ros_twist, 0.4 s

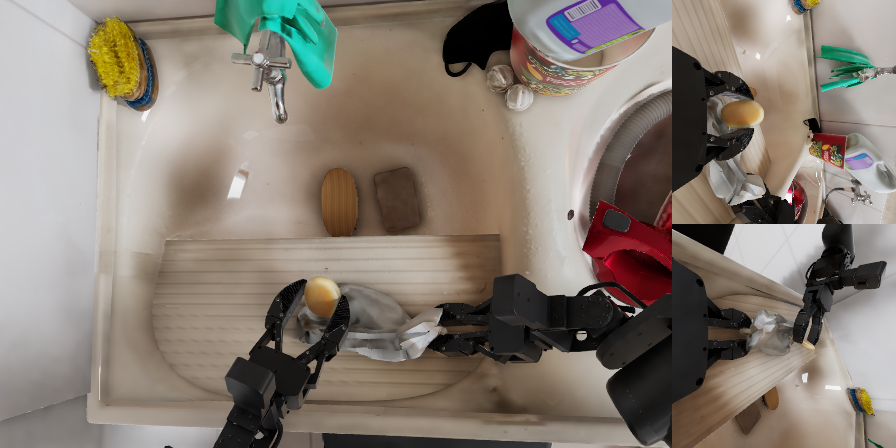R 234 8 -16, -10 84 -53, 94 -9 -32, 15. L 280 157 19, 80 -33 -50, -35 -94 6, 54. Camera 299 -1 850, 10 17 -98, 2 -99 -16

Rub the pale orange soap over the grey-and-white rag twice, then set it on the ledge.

right_twist: {linear: {x: 0.000, y: 0.000, z: 0.000}, angular: {x: 0.00, y: 0.00, z: 0.00}}
right_gripper: {position: 0.013}
left_twist: {linear: {x: 0.000, y: 0.013, z: -0.002}, angular: {x: 0.01, y: 0.01, z: 0.02}}
left_gripper: {position: 0.013}
